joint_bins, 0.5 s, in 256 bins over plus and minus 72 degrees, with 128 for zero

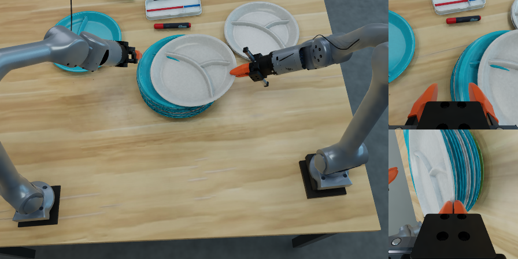R joints 9 99 -36 -4 47 40, 295 -181 132, 23 78 -58, -16 -56 -81, 2. L joints -43 104 -69 20 10 -26, 375 113 155, 52 -26 -81, -29 -95 12, 44. Camera -260 -26 999, 41 -2 -91, -10 -99 -2

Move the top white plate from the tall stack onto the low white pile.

107 125 113 160 139 109 0 128 128 128 128 128 128 123
